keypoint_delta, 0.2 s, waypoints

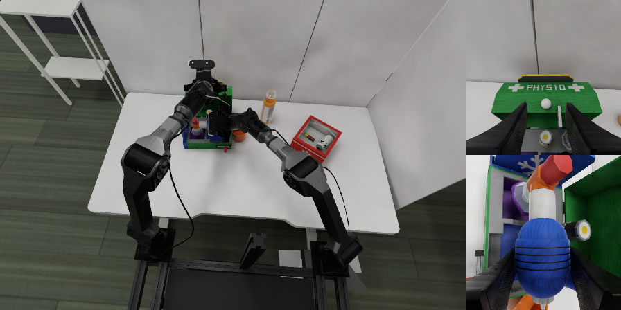R -46 844 597, -49 76 44, -1 -50 86, 56. L -82 694 666, -1 64 77, 100 0 1, 39. Camera 961, 2 88 48, 100 -2 0

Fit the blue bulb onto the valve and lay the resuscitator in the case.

R502511501497478533498520463 L500500500505499500496499500
